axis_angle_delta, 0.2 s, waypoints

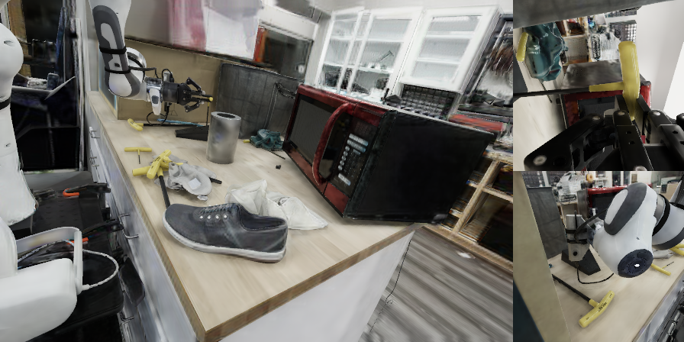R 598 248 172, 90 -43 1, -6 -8 99, 13. Camera 129 -654 313, 61 70 -38, 79 -59 19

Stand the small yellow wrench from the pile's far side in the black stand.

position: 1.2 1.3 -0.7; rotation: 0.10 0.40 0.91 1.8; gripper: 0.0
